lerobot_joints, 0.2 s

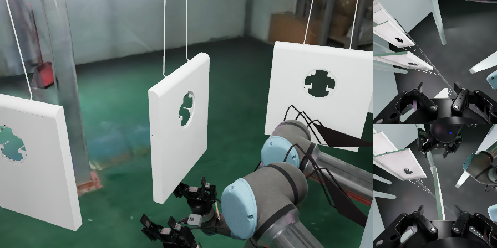R joints 87 -12 81 -153 68 -80, 693 -50 740, 11 37 92, -98 -11 16, 88. L joints 63 -20 95 -156 64 -66, 681 186 769, 32 32 89, -95 6 32, 88. Camera 264 882 1495, 37 -80 -48, -90 -43 0
{"right_j1.pos": 87.3, "right_j2.pos": -11.9, "right_j3.pos": 80.8, "right_j4.pos": -153.1, "right_j5.pos": 67.8, "right_j6.pos": -80.0, "right_grip.pos": 100, "left_j1.pos": 63.3, "left_j2.pos": -20.0, "left_j3.pos": 94.9, "left_j4.pos": -155.9, "left_j5.pos": 64.5, "left_j6.pos": -65.6, "left_grip.pos": 100}

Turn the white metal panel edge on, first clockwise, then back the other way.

{"right_j1.pos": 86.0, "right_j2.pos": -8.0, "right_j3.pos": 73.7, "right_j4.pos": -153.8, "right_j5.pos": 84.3, "right_j6.pos": -83.8, "right_grip.pos": 100, "left_j1.pos": 68.2, "left_j2.pos": -9.5, "left_j3.pos": 76.4, "left_j4.pos": -153.9, "left_j5.pos": 83.0, "left_j6.pos": -68.6, "left_grip.pos": 100}
